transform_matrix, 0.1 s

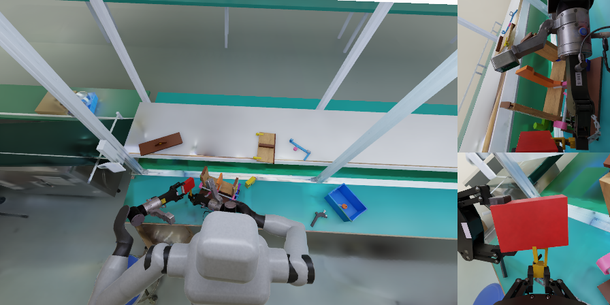R 309 219 137, 35 87 -34, 67 -49 -56, 13. L 325 255 208, 64 -68 -35, -57 -11 -82, 56. Camera 12 8 1196, 49 1 -87, 6 -100 2
right matrix: 0.653 0.672 0.349 0.309 0.038 -0.489 0.871 0.219 0.756 -0.556 -0.345 0.137; gripper: 0.013
left matrix: -0.522 -0.565 0.639 0.325 -0.721 -0.107 -0.684 0.255 0.455 -0.818 -0.352 0.208; gripper: 0.056

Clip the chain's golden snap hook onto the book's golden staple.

right matrix: 0.654 0.674 0.344 0.303 0.040 -0.485 0.874 0.221 0.755 -0.558 -0.345 0.136; gripper: 0.000
left matrix: -0.521 -0.566 0.640 0.325 -0.722 -0.109 -0.684 0.255 0.456 -0.817 -0.352 0.208; gripper: 0.015
